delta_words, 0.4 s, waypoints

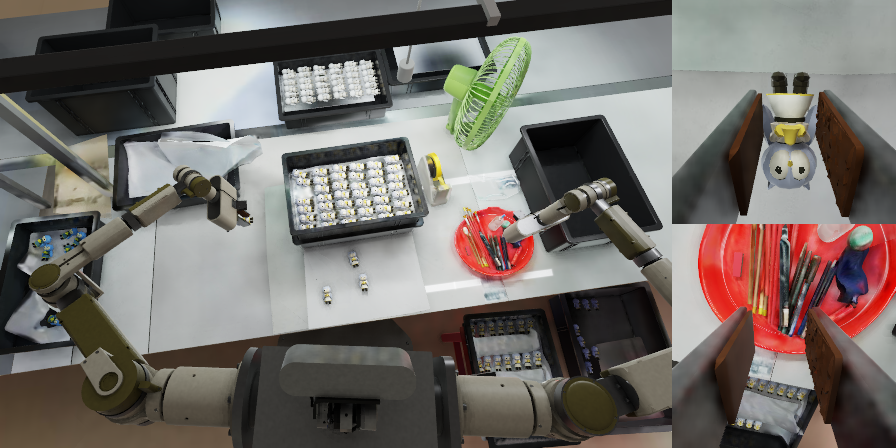R 525 1071 393, -3 100 8, 93 0 38, 27. L -319 1128 479, 31 95 -3, 12 -7 -99, 27. Camera 1273, -1 93 38, 100 2 0

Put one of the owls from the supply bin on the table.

R right 1 tipaway 0 open 1 L left 130 down 80 near 120 tipnear 1 ccw 1 close 12
